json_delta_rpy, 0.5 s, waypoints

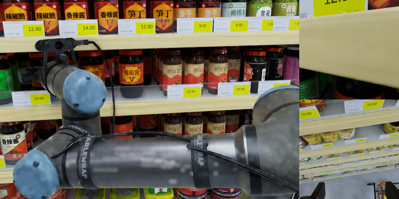R 371 -458 -124, 49 1 -87, -1 -100 -2, 88. L 423 826 86, 83 55 2, 55 -83 1, 76. Camera -376 527 236, 96 2 -29, 2 -100 -1

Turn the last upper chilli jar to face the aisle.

{"left": {"position": {"x": 2.0, "y": -0.8, "z": 3.3}, "rotation": {"roll": 0.3, "pitch": 0.0, "yaw": -8.8}, "grip": 0.62}}
